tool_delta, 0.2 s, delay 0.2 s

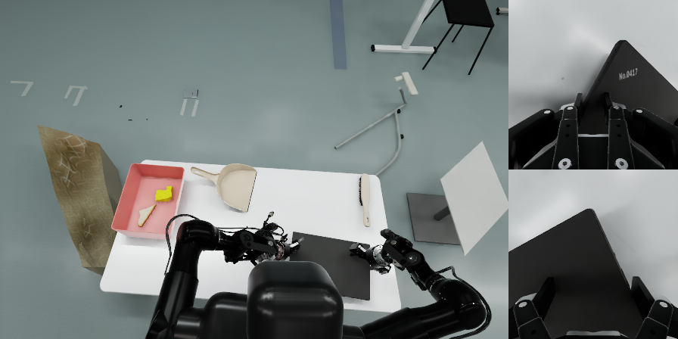R 440 1235 287, -13 98 12, 79 18 -58, 85. L 167 1227 319, 46 86 19, 80 -50 33, 29. Camera 1278, 1 87 49, 100 -2 0

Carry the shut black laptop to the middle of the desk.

R492477496506497498495 L490516494494497501497
